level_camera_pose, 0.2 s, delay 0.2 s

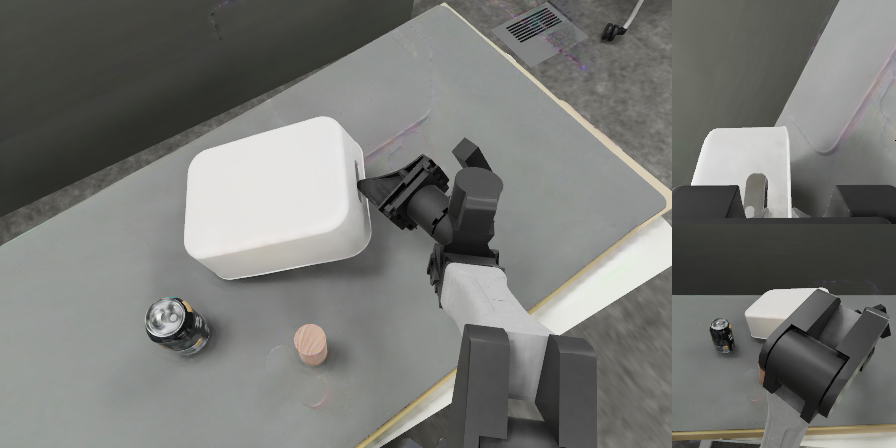R 42 644 360, -55 28 79, 50 87 4, 17. Camera 759, 0 91 42, 100 1 0
R510661340445528579550587504017

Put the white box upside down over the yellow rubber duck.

R513675336441528576543590500000
